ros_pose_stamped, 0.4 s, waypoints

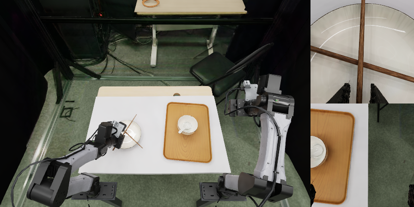R 273 -355 322, 48 2 -88, 0 -100 -2, 94. L 276 203 46, 57 -31 -76, -48 -88 0, 23. Camera -142 -13 979, 56 3 -83, 1 -100 -3
right_pose: {position: {x: 0.2732, y: -0.3545, z: 0.3219}, orientation: {x: -0.969, y: 0.005, z: -0.248, w: 0.010}}
right_gripper: {position: 0.0940}
left_pose: {position: {x: 0.2755, y: 0.2027, z: 0.0458}, orientation: {x: 0.909, y: -0.232, z: 0.337, w: 0.086}}
left_gripper: {position: 0.0232}

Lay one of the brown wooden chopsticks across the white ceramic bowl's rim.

right_gripper: {position: 0.0540}
left_pose: {position: {x: 0.2755, y: 0.2033, z: 0.0455}, orientation: {x: 0.909, y: -0.231, z: 0.337, w: 0.085}}
left_gripper: {position: 0.0000}
